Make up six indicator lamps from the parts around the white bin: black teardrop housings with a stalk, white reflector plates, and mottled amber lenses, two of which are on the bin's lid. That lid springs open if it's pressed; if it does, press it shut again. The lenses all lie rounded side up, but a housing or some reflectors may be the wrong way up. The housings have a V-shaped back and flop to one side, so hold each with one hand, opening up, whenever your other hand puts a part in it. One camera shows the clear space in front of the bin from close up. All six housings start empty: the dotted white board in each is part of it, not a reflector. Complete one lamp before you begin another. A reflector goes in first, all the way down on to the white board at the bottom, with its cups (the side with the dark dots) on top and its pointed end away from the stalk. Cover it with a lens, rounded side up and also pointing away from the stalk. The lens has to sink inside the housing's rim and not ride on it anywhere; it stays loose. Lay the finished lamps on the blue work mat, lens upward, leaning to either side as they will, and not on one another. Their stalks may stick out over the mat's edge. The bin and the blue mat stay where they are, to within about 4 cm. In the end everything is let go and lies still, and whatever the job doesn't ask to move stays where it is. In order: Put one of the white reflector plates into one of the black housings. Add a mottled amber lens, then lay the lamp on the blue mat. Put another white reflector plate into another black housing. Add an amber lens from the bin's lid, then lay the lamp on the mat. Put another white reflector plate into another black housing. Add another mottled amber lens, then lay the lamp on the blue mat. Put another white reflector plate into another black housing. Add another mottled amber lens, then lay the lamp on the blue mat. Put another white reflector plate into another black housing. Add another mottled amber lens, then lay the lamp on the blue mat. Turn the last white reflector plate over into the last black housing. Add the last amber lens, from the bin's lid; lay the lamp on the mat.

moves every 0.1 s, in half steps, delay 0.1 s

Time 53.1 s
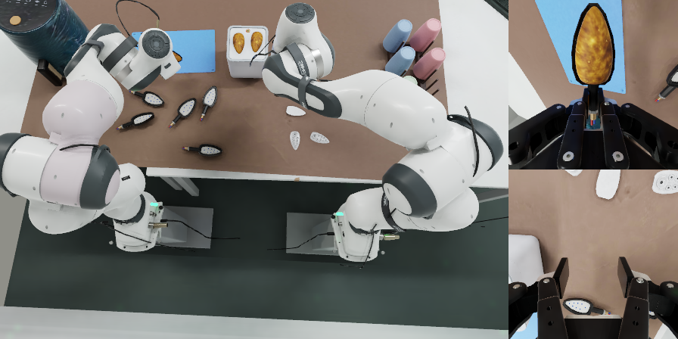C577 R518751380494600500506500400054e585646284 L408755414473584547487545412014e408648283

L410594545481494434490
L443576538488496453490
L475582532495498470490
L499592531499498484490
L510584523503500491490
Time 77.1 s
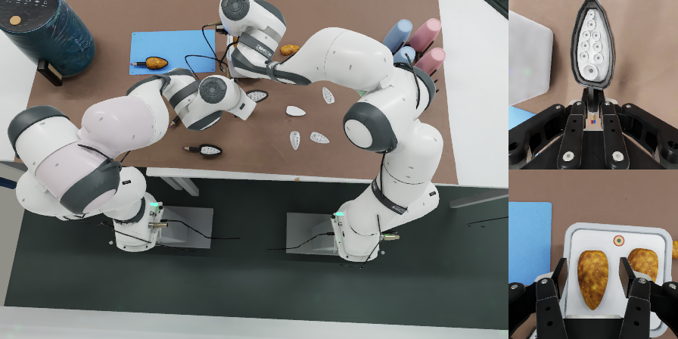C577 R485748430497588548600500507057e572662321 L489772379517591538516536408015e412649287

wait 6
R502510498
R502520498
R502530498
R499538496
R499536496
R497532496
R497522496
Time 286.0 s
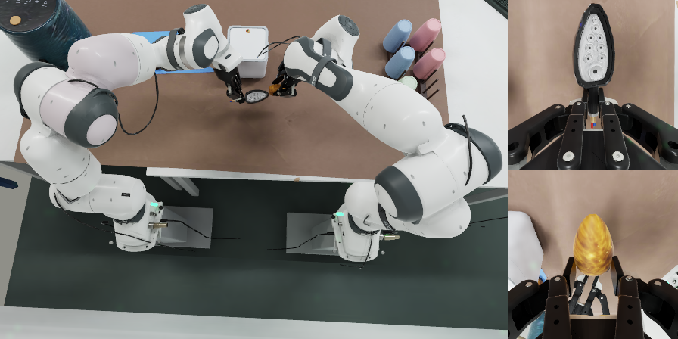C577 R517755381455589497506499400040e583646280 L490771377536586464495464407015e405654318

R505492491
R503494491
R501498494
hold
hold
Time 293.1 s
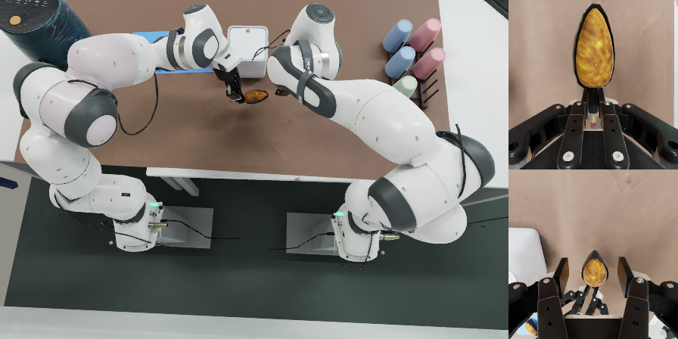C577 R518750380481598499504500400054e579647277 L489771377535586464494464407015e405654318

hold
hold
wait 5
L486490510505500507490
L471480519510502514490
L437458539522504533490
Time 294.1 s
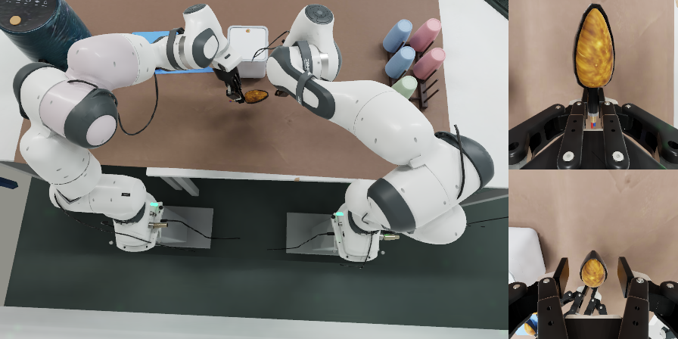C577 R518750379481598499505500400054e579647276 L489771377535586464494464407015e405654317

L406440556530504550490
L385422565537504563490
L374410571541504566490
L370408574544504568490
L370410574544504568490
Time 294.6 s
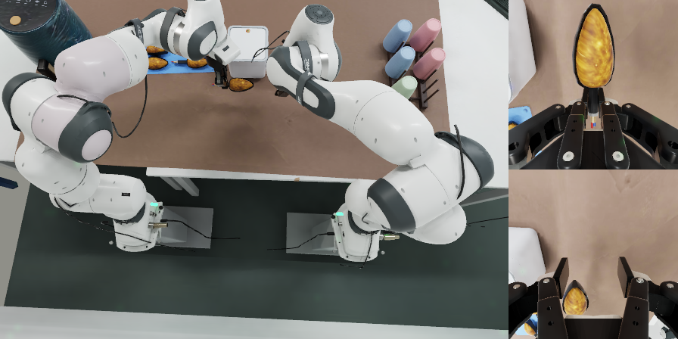C577 R518750379481598499505500400054e579647276 L475762386510597480497480402015e405651309

L373412576546502568490
L375414577547502565490
L379422579544502560490
L383428578539502552490
L386452584526500536490
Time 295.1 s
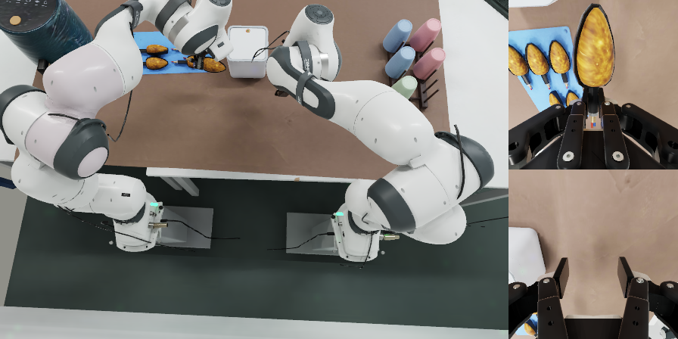C577 R518750379481598499504500400054e579647276 L450745401468594511494510401015e404649301

L385472592516498522490
L382494598507494507490
L384510606504496497490
L385540614497498482490
L388568618491498471490
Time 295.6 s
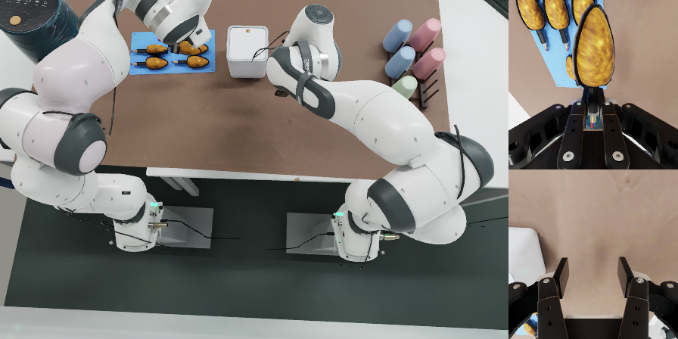C577 R518750379481598499504500400054e579647276 L431740413459590517495516401015e402649301

L392592617486496462490
L392604619485494456490
L396606620484494454490
L397604624484494454490
L401606624484494454490
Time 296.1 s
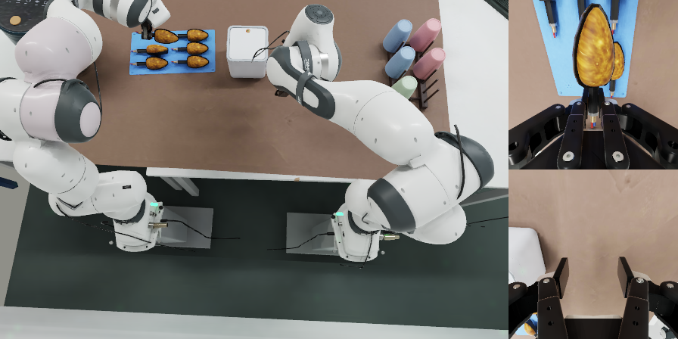C577 R518750379481598499504500400054e579647276 L406754432484598509501509400015e394652315

L405610623485494456490
L433626600489496467490
L459640574492496479490
L490624548494498489490
L505600532e496552561
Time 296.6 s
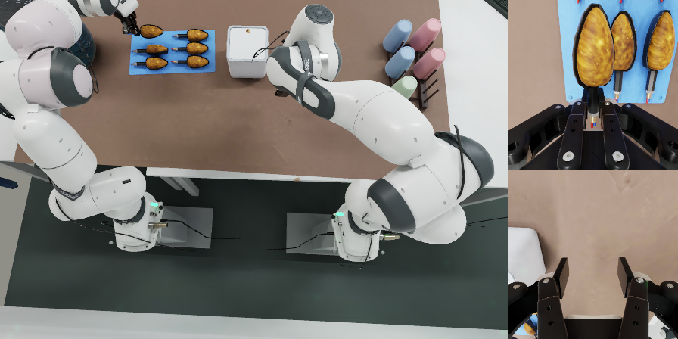C577 R518750379481598499504500400054e579647276 L389774447507600501505501400015e384663334

L508564523e504534540
L503542518
L501526516
L498524514
L496524515
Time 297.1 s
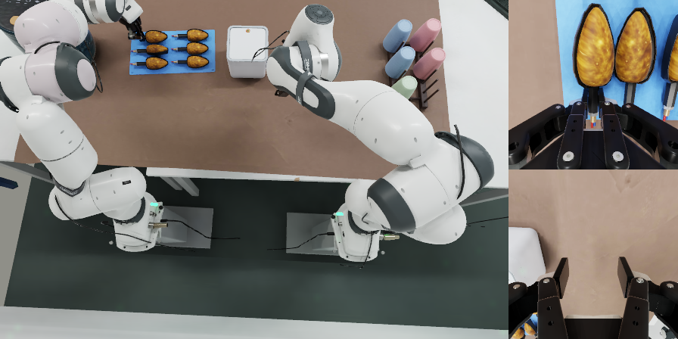C577 R518750380481598499504500400054e579647276 L391782448509600500506500400015e383668340

L496526515
L498526514
L498526514
L498526514
L498526514
L498524514
L500516512
L499508508
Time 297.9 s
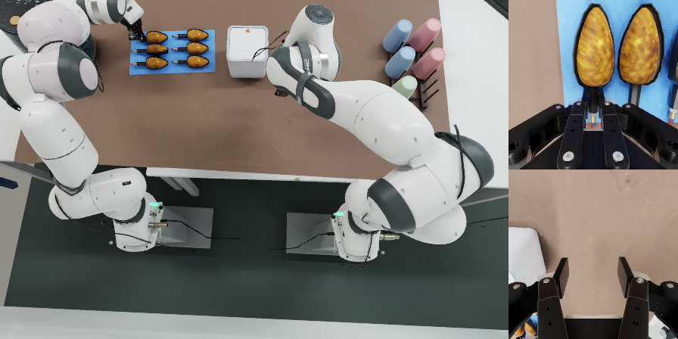C577 R518750380481598499504500400054e579647276 L390785449508600500506500400015e383669341

L499500504
hold
L499498496
L499498496
L499498496
L499498496
L499498496
L499498496
L499498496
L499498496
L499498496500500502515
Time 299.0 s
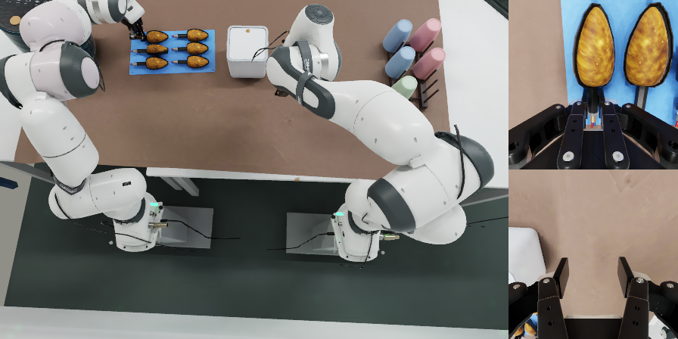C577 R518750380481598499504500400054e579647276 L390786451509600501506500400015e383670342

L499498496500500502515
L499498496500500502515
L499498496500500502508
L497474494
L497452494
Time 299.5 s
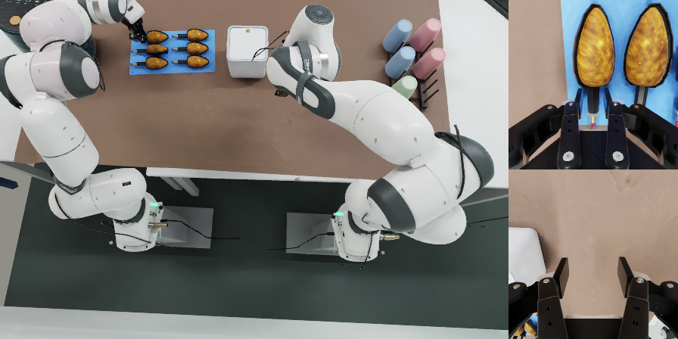C577 R518750380481598499504500400054e579647276 L391786451508600501505500400030e383670342

L491412481
L486378466
L473374419
L464382378
L460408353
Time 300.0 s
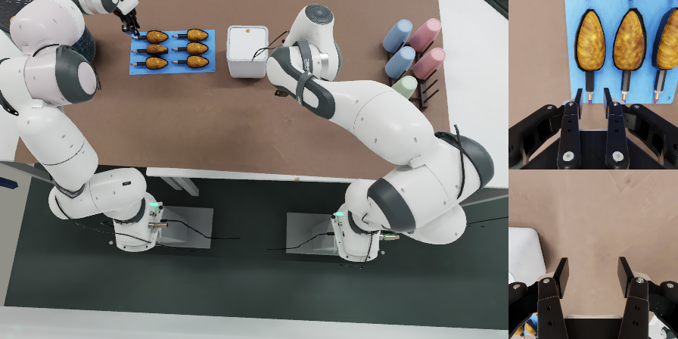C577 R518750380481598499504500400054e579647276 L388770447507600501505501400030e385663334

L462428340
L474452364
L485466393
L496482428
L500492451
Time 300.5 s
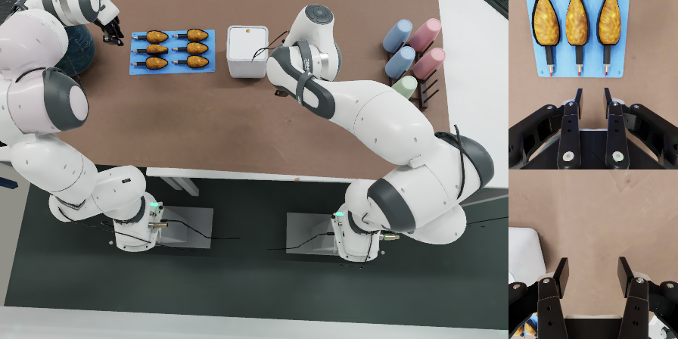C577 R518750380481598499504500400054e579647276 L381758428506600501506501400030e388652315

L503498471
L503500481
L502500488
L502498488
L502498489
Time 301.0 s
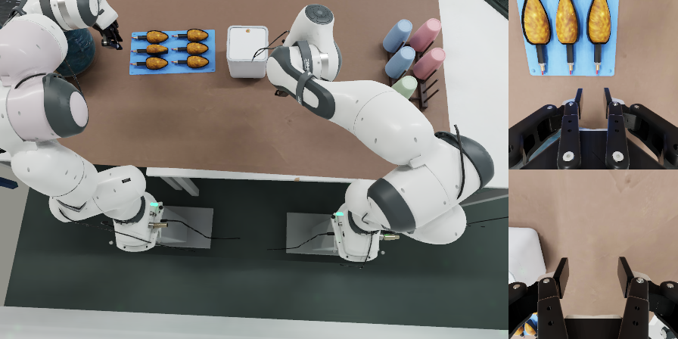C577 R518750380481598499504500400054e579647276 L381757423506600501506500400030e389651311

L502498489
L503496491
L503496493
L504498497
hold
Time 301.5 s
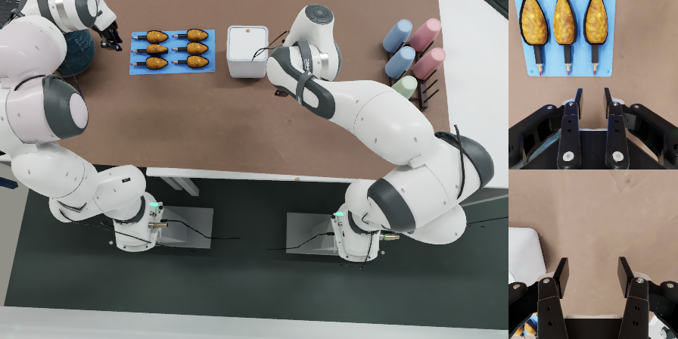C577 R518750380481598499504500400054e579647276 L381757422508600501506500400030e389650310

hold
hold
hold
hold
hold
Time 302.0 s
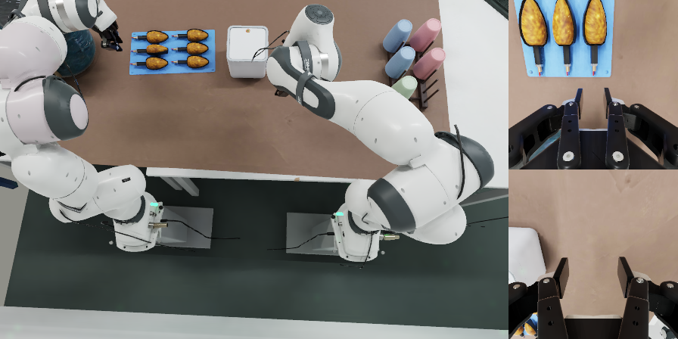C577 R518750380481598499504500400054e579647276 L381757422508600501505500400030e389650309

hold
hold
hold
hold
hold
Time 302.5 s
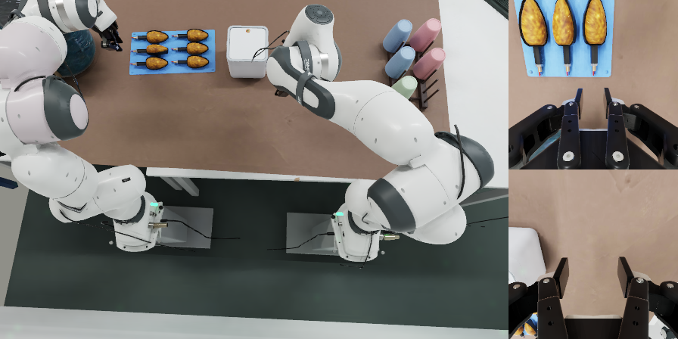C577 R518750380481598499504500400054e579647276 L381757422508600501505500400030e389650309

hold
hold
hold
hold
hold
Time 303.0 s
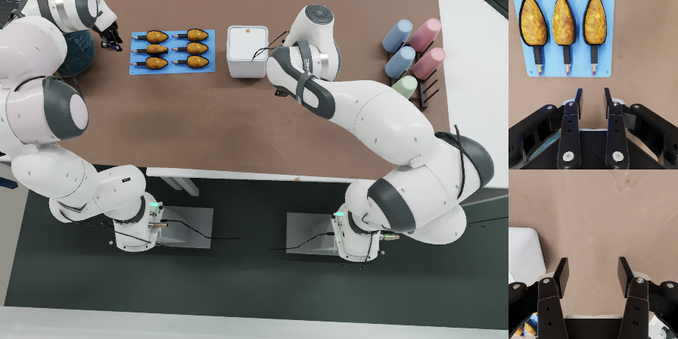C577 R518750380481598499504500400054e579647276 L381757422508600501505500400030e389650309

done
